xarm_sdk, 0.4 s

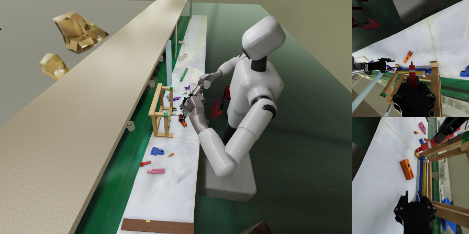R 381 -122 58, 53 58 -61, 68 13 72, 32. L 370 54 144, 24 -46 -86, 37 86 -36, 22. Camera 303 798 906, 10 -70 -71, -99 -15 0
right.set_servo_cartesian([381.4, -122.2, 58.5, 130.5, -19.4, 121.7])
right.set_gripper_position(392)
left.set_servo_cartesian([370.1, 53.5, 143.8, -157.3, 21.9, 165.3])
left.set_gripper_position(264)

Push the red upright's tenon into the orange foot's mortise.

right.set_servo_cartesian([381.5, -122.3, 58.5, 130.5, -19.4, 121.6])
right.set_gripper_position(396)
left.set_servo_cartesian([362.4, 5.4, 137.7, -173.8, 29.0, 139.9])
left.set_gripper_position(0)
